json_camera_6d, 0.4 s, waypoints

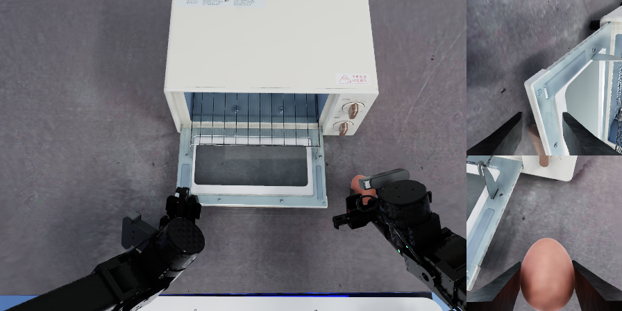R 242 65 795, -15 -36 92, 97 -23 7, 42. L -76 96 802, 22 -44 87, 18 -86 -48, 35. Camera 831, -2 -36 -93
{"right": {"position": [0.242, 0.065, 0.795], "rotation": [-0.183, -0.904, -0.387, 0.971, -0.227, 0.071], "gripper": 0.042}, "left": {"position": [-0.076, 0.096, 0.802], "rotation": [-0.959, -0.262, 0.109, 0.179, -0.856, -0.484], "gripper": 0.035}}

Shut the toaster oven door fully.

{"right": {"position": [0.243, 0.073, 0.816], "rotation": [-0.184, -0.904, -0.386, 0.970, -0.230, 0.074], "gripper": 0.031}, "left": {"position": [-0.076, 0.080, 0.797], "rotation": [-0.960, -0.258, 0.107, 0.176, -0.856, -0.486], "gripper": 0.034}}
